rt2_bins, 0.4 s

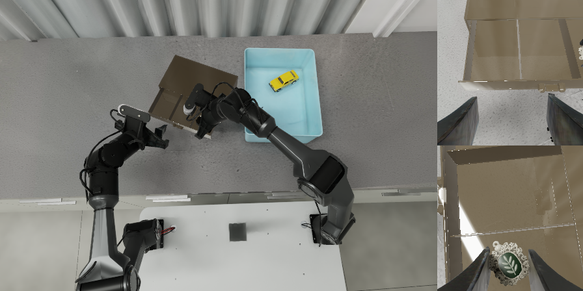R 331 101 93, 21 41 -89, 87 -50 -3, 31. L 293 245 142, 66 -30 -69, -41 -91 0, 56. Camera 4 56 824, 31 0 -95, -3 -100 -1

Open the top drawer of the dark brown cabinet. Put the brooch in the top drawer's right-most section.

0 128 127 120 126 130 128 204 128 128 128 128 128 128 111
